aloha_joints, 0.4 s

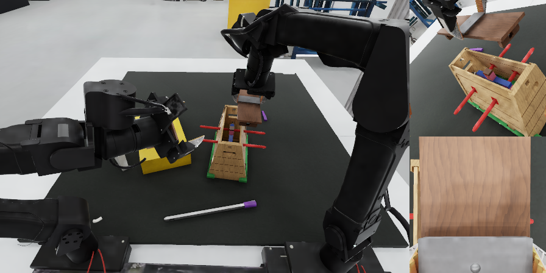R joints 31 100 96 -65 11 34, 361 -114 223, 38 1 -92, -10 -99 -5, 64. L joints -62 40 29 -3 -17 26, 189 47 268, 69 -68 -26, -70 -53 -48, 90. Camera -208 -4 563, 76 3 -65, 4 -100 0
[-1.074, 0.705, 0.510, -0.056, -0.290, 0.453, 0.99, 0.539, 1.750, 1.670, -1.134, 0.184, 0.591, 0.71]

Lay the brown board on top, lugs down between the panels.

[-1.074, 0.703, 0.507, -0.055, -0.291, 0.453, 1.00, 0.669, 1.811, 1.729, -1.193, 0.272, 0.740, 0.26]
